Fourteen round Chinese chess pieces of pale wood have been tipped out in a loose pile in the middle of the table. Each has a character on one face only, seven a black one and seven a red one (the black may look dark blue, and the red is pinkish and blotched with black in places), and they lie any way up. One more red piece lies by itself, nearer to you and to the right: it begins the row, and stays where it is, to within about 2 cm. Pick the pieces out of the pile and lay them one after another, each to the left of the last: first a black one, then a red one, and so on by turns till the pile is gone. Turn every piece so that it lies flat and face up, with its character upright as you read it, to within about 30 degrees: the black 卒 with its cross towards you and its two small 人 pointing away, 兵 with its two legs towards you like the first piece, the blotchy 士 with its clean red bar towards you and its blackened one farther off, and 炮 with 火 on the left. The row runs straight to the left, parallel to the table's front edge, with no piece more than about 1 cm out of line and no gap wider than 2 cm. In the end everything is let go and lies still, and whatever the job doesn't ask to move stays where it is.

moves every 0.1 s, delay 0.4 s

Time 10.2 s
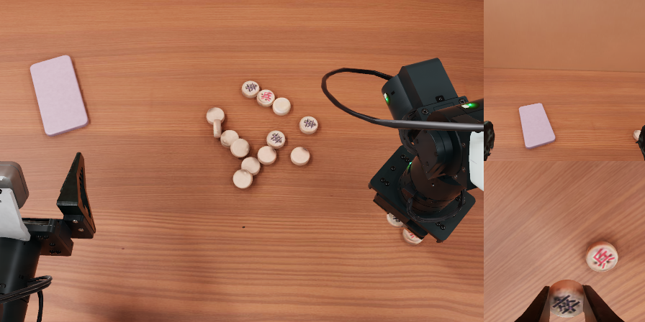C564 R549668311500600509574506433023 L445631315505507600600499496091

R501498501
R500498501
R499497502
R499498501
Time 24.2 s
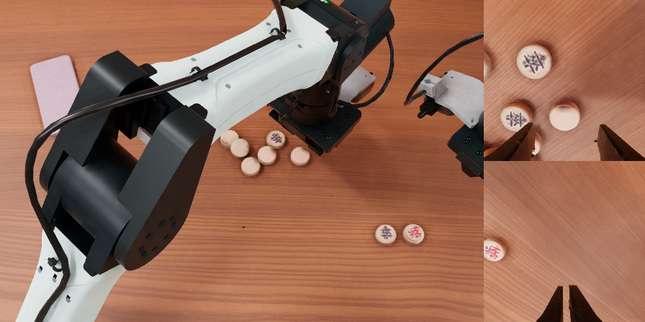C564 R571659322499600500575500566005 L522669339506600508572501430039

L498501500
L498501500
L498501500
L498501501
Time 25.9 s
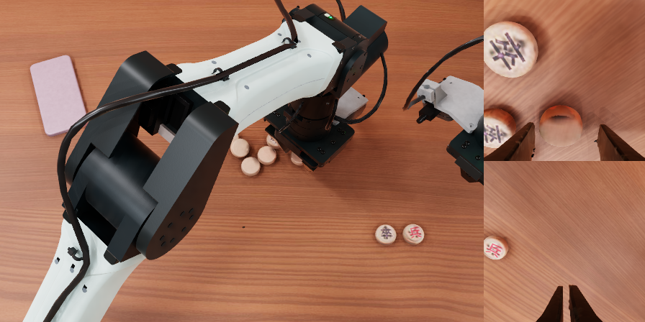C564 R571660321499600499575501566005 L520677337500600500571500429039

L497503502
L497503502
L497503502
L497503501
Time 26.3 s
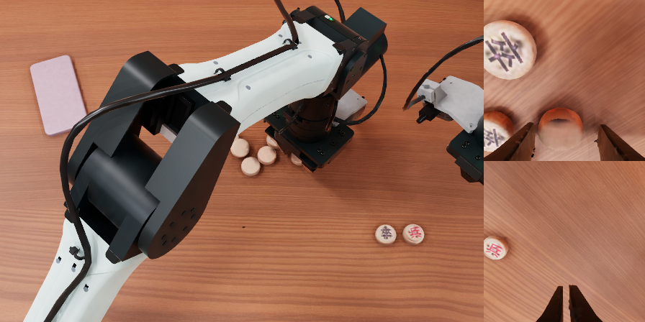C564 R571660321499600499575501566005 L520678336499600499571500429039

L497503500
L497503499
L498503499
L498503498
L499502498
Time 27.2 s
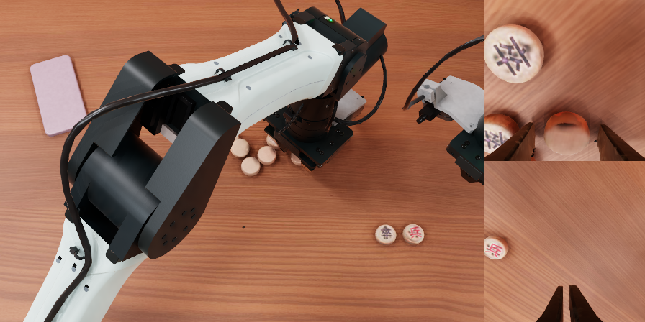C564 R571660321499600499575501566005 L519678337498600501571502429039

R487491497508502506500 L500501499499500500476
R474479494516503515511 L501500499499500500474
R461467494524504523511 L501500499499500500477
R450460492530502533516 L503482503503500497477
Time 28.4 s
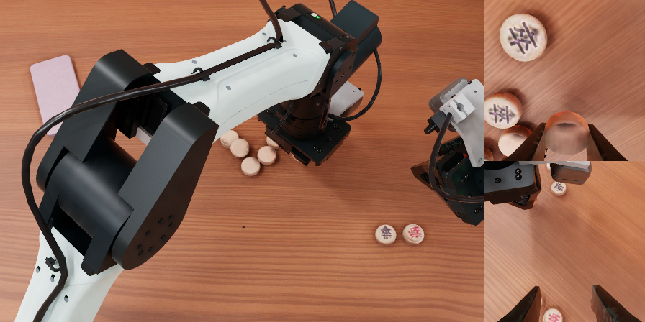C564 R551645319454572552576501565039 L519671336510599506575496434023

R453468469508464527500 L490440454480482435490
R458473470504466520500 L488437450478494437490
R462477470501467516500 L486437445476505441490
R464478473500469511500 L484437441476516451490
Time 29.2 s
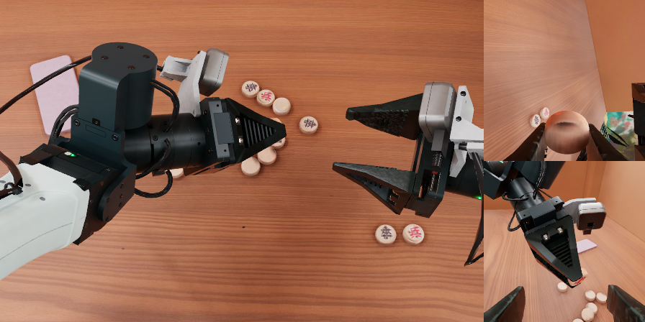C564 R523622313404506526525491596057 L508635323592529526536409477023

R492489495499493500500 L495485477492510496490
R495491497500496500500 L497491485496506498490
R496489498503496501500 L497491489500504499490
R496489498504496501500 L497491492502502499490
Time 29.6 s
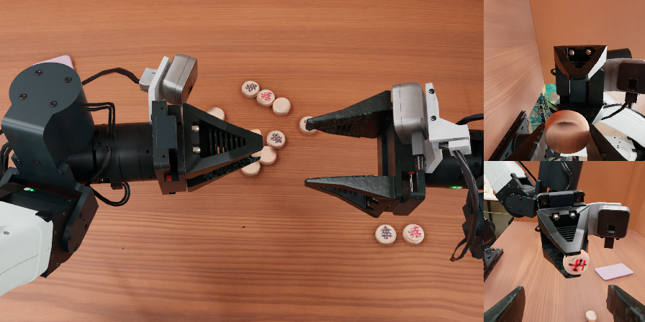C564 R515619308400500505505490599057 L503621311600504506505401486023

R496491498502496500500 L497490493503502499490
R497494499 L498492495503501499490
R498495499503499500500 L499496497
R499496499504500501500 L500498499
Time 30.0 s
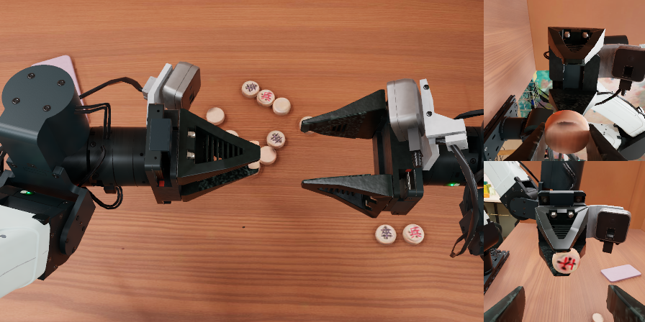C564 R514618308400500503503493600057 L503620308600503500503400493023

R500498499504500501500
hold
R500503500497500499500
R500504500497500499500
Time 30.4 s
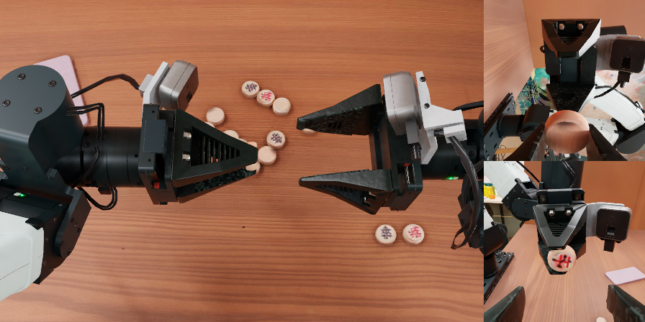C564 R513617308400501500500494600057 L502617307600502499502400491023

hold
R500497500503500501500
R500497500
hold
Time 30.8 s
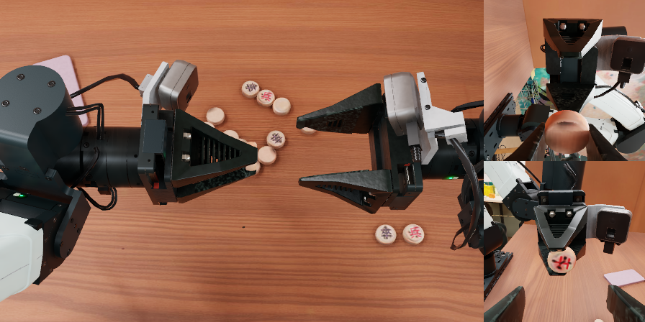C564 R513617307400500500500493600057 L502617306600502499502400491023

R500504500496500499500
R500504500497500499500
hold
R500498500
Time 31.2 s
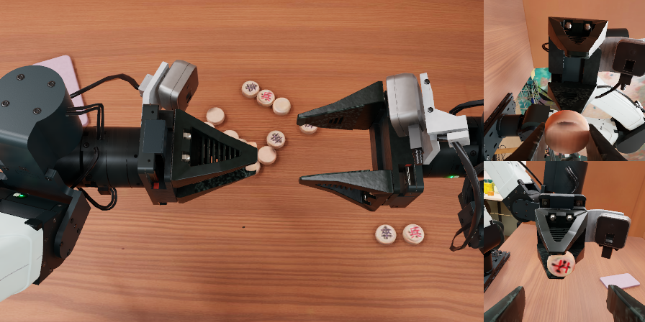C564 R513615307400500500500487599057 L502617306600502499502400491023

R500498500
R492499498
R483499496
R475499497501500501500
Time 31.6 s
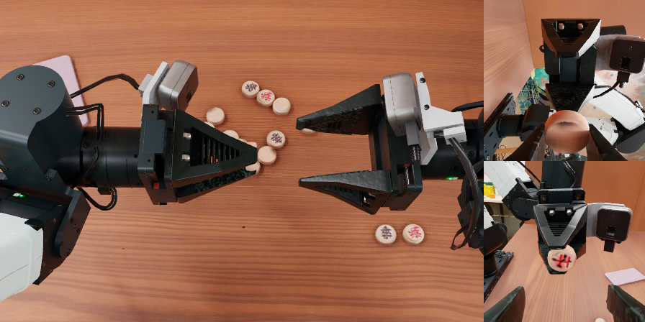C564 R513617307400500500500493600057 L502617306600502499502400491023

R471499502
R476502506498504500500
R482503510496505499500
R490501512497505499500
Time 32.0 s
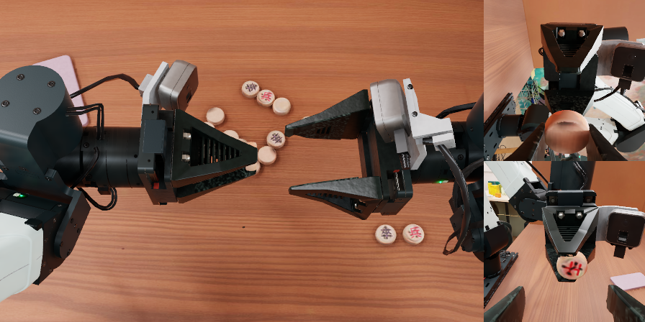C564 R509616305400500495495490599057 L502617306600502499502400491023

R495502511497505499500
R497502510498504499500
R498502508498503499500
R498501507498503500500
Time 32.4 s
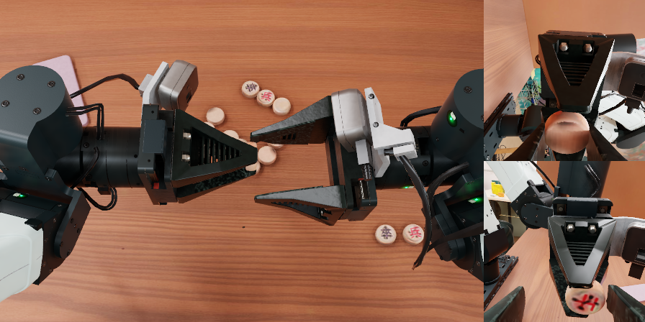C564 R502616303400500494494488599057 L502617306600502499502400491023

R499501507499503500500
R499501506
R499501504
R499500502
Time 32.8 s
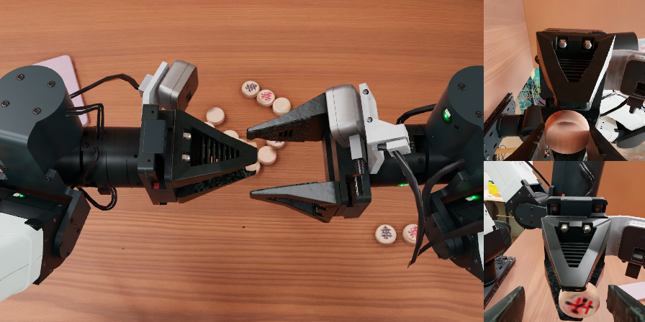C564 R501616304400500496496490599057 L502617306600502499502400491023

hold
hold
hold
R500500499499500500469
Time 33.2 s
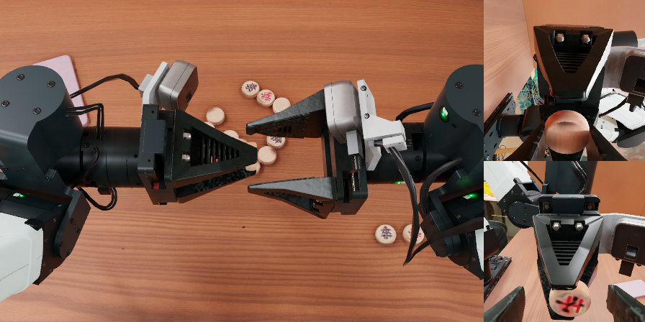C564 R501617306400500498498490599057 L502617306600502499502400491023

R500500499499499500469
R500500499499500500460
R500500500500500500472
R501500499500499500477
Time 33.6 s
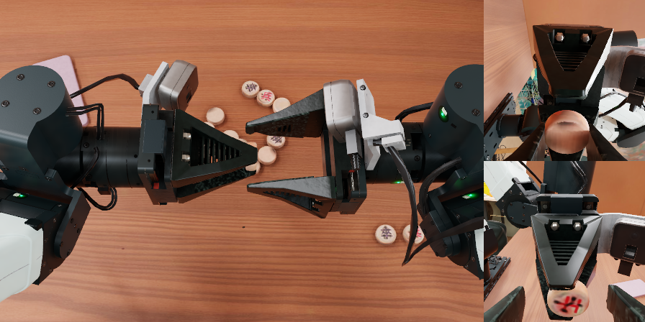C564 R501617306400500498498490599057 L502617306600502499502400491023

R501500499500499500477
R501500499500499500477 L500501500500500500536
L500500500500500500536
R512500500497501499490 L489500500499499500526
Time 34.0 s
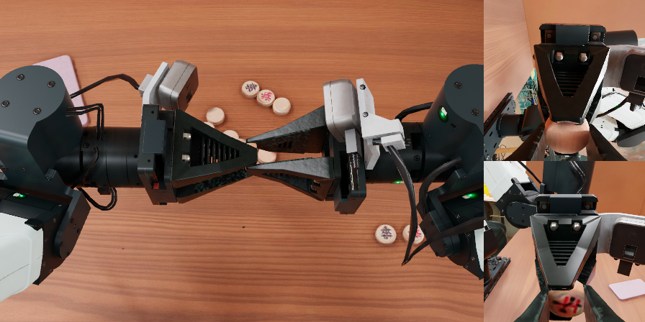C564 R501617306400500498498490600023 L502617306600502498502400491023

R523500501495502499490 L478500500
R533507501478508496490 L470504502496493503500
R537517498460513493490 L468508500494490505500
R534527497449518492490 L468510504498485508500
R529531499447521492490 L467511511501481512500
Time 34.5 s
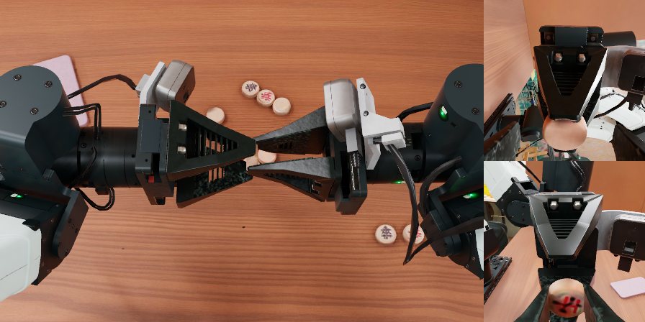C564 R502617307400501499499493600023 L500617307600502500502400492057

R524535502445526490490 L463521522498475524500
R522537506445529488490 L458527531495470535500
R521533510447533487490 L455533537494473547500
R522531514449536485490 L451539539488476555500
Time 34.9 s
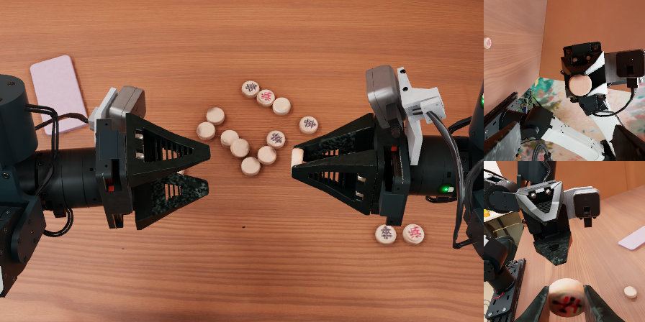C564 R513622306401511511514538591023 L489625307598512514509402516057

R523531514450540483490 L447544539482483560500
R523532513450542481490 L445549536477489562500
R523535512451545479490 L442549534476497561500
R525538512452547477490 L441548533475503558500
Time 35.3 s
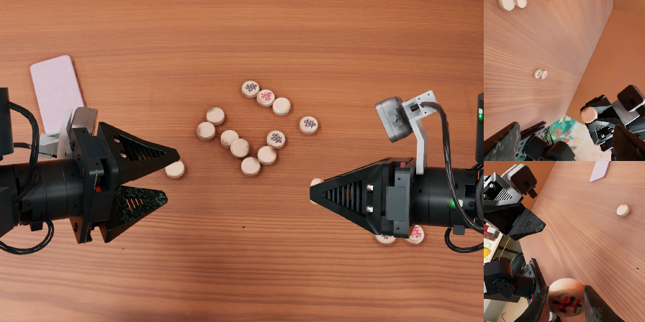C564 R519635305409536522542581542023 L478636311581548533534415540057

R528542511455551474490 L450537528481506545500
R529543510458553471490 L459527524487507534500
R530546509464554467490 L474511516495506521500
R530549508468555463490 L486503513499504512500
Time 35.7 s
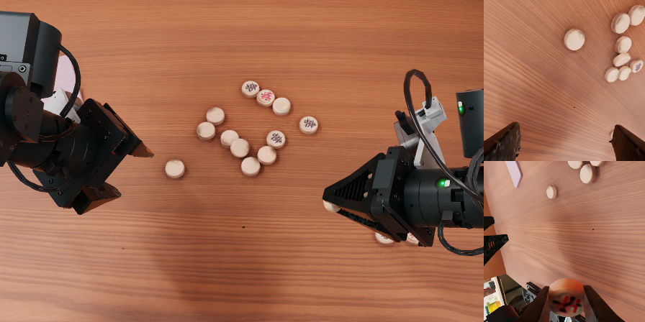C564 R524643306426562525560578483023 L466650319542589519565456562057

R526546505478546467490 L494499509500503506500
R521541504487537472490 L498499508500502504500
R517530503494524480490 L500500508
R513521504497514486490 L501500507
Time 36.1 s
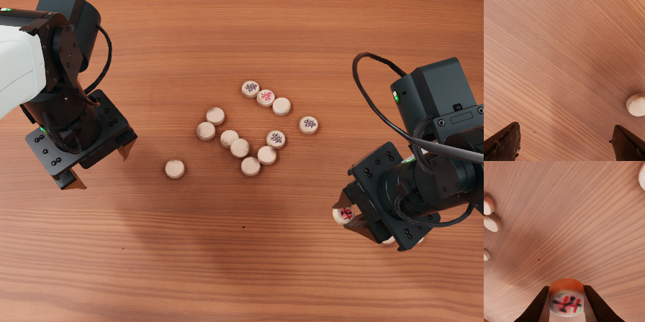C564 R530659308462592510551530419023 L454661325505600499578497563057

R511515504499507490490 L501500505
R509512504500503492490 L500500503
R508510502500501494490
R508508501500500494490
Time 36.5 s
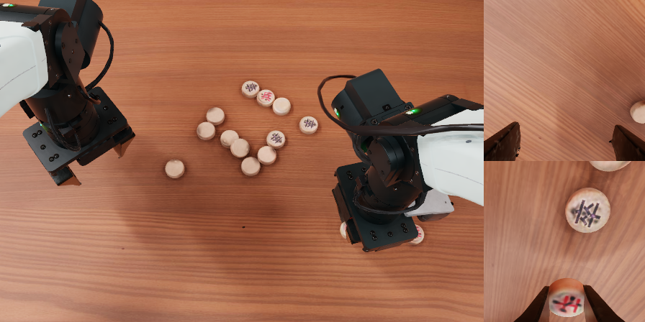C564 R535673307490599499525502403023 L453661326501600499579500561057

R506505501500500496490
R505503500500499496490
R504502501501499497490
R504501501501499497490
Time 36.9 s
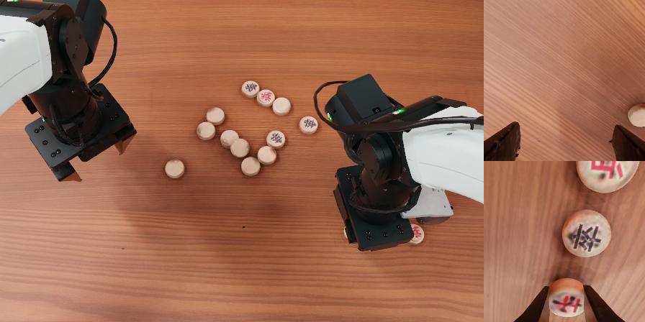C564 R536676308495600498520499402023 L453661327500600499579501561057

R504502500
R503501500
R503501499
R502501499
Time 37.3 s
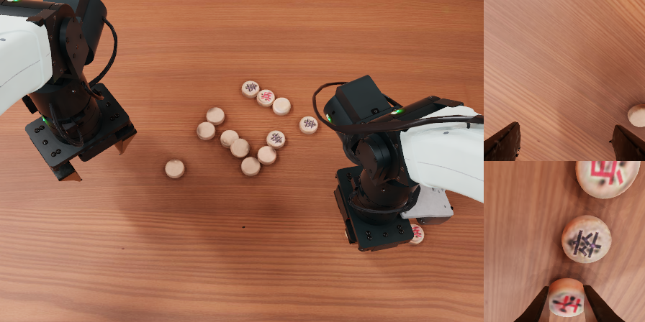C564 R537677308497600498520498402023 L453661327500600499579501561057

hold
hold
hold
hold
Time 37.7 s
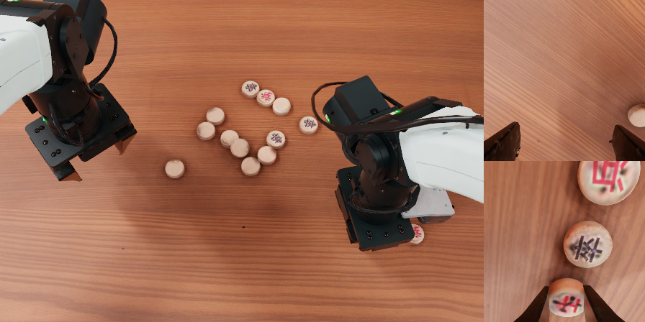C564 R538677309499600499520499402023 L453661327500600499579501561057

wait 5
R500502499 L510499506501509499500
R500504498499500500490 L520498513502518498500
R500504498499500500514 L534498522504536497492
R500503498499500500509 L543497528506550497492
R500502498499500500507 L547497529507562497489
R500501498 L547497531509568497492
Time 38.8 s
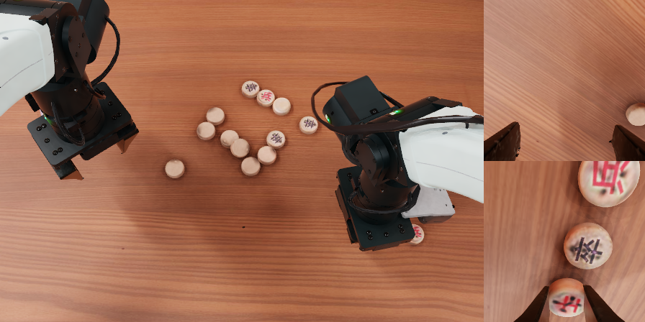C564 R538677309499600499520499402023 L454661328500600500582500557057

R498490502503500502500 L546498531510571497491
R496479506507500504500 L547499531510573498494
R501465511507491503500 L544510527511572499500
R508454515505483502500 L540521525511570499500
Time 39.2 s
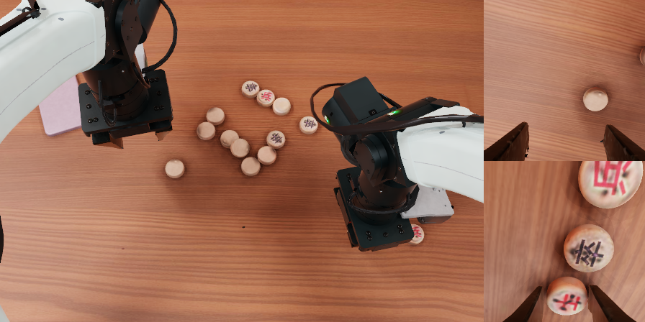C564 R538678309499600498520498402032 L468660337502600505599497511045

R519459528504470500500 L525529513508555500500
R528467541504460500500 L513531505506540500500
R535476542503454500500 L505520498503524500500
R537484540500452499500 L500515490498513500500
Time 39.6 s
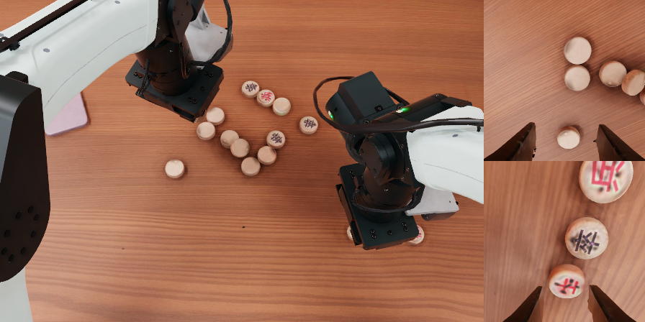C564 R538673309499600499524500403032 L483661347510599512582499443037

R531488532500459499500 L500511490497507500500
R524489527501467499500 L500510491497503499500
R514491517501478499500 L500510491497502499500
R508493511502487500500 L500510491496501499500
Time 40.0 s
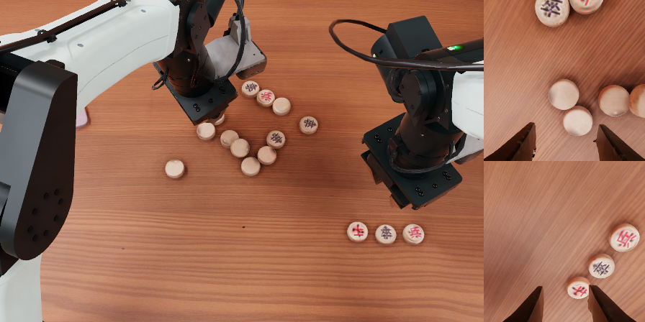C564 R548664319498600500554501416032 L488667352514598516554506416037

R504494507502494500500 L500507493497501499500
R504494506 L500504496
R503494506 L500502497
R503494506
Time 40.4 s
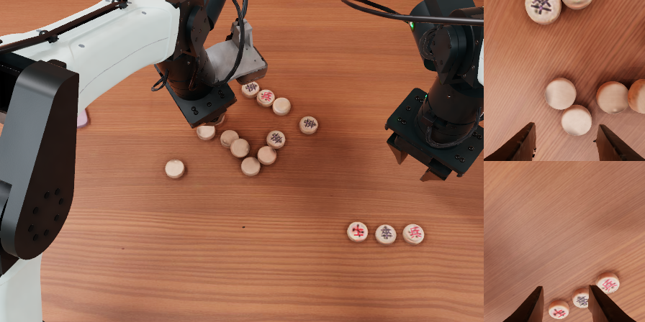C564 R554662325499600498576499435032 L488668351514598515551506414037

R502495505
R502497503
R501498501
hold
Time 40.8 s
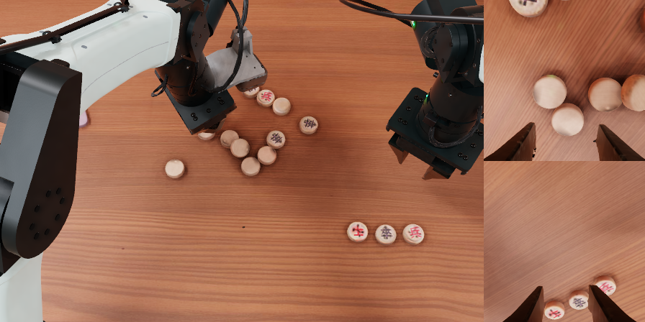C564 R555662326499600499580500440032 L488670349515598512550503413037

hold
hold
hold
L499507500499499500500
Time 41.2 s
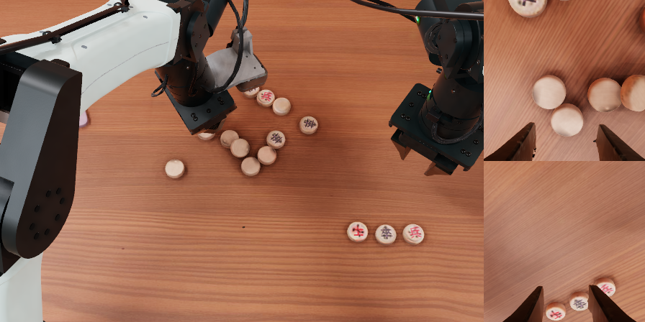C564 R555661326499600500579500439032 L488670349515598512550503413037

L499514499497500501500
L497520497496500502500
L495522497495500504500
L495516498497500503500
L495512499498500503500
L496506501
L496504501
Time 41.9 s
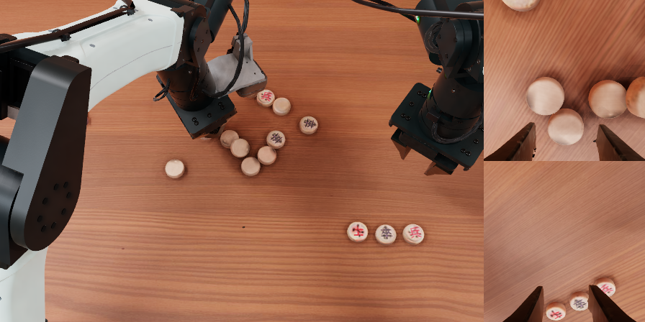C564 R555661326499600500579500439032 L488674349514598510550501413037

L496503501
L496503502
L496502502
L496502502
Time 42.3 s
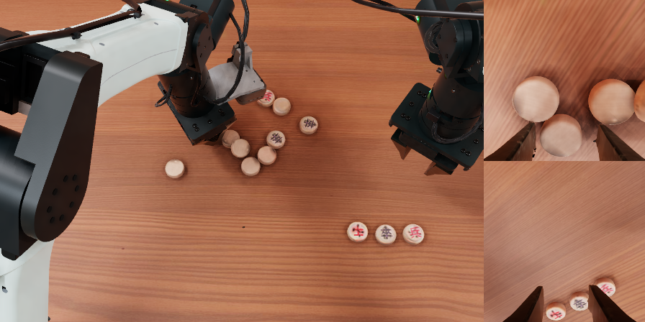C564 R555661326499600500579500439032 L487677348513599507550499413037

L497502502
L498501501
hold
hold
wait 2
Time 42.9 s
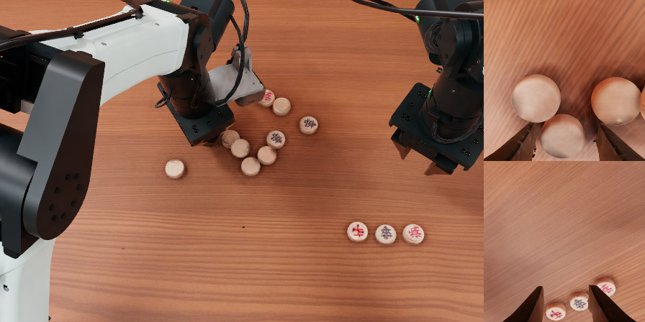C564 R555661326499600500579500439032 L487678348512599507550500413037

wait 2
R493496497504497505500 L500499501500500500477
R487492494508494510500 L500499501500500500477
R476487486517487520506 L500499501500500500475
R467487479522481528506 L501499501500500500477
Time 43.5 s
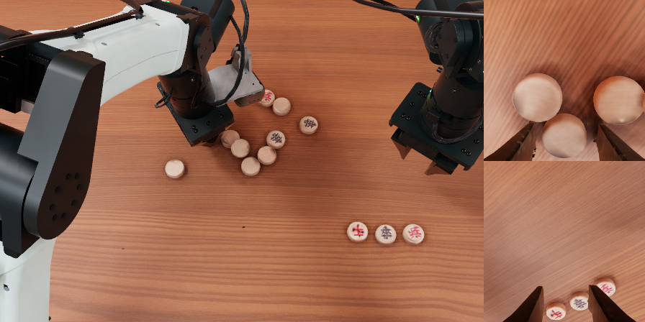C564 R555661326499600500579500439032 L486678348511599507550500413037

R462486474526473532508 L502482504504500498478
R459486473529468533506 L503465508508500497478
R457488472531463531508 L506450502511489487490
R457489471533460529505 L509434497513478477490
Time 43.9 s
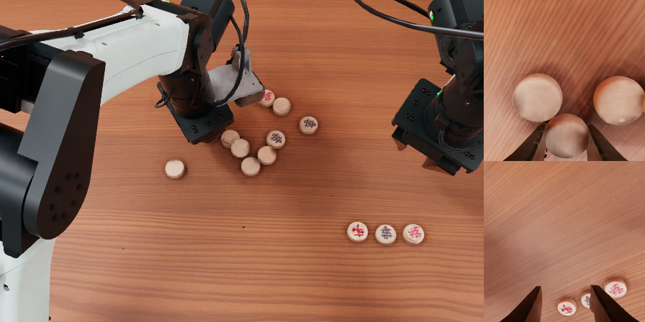C564 R552656327490598517582518446035 L486678348511599507550501413023

R457489470535458526507 L514434480510465462490
R458488468536456524505 L515444467505457450490
R459487467538456521507 L517457453494457440490
R460486465539456519505 L520462447485462433490
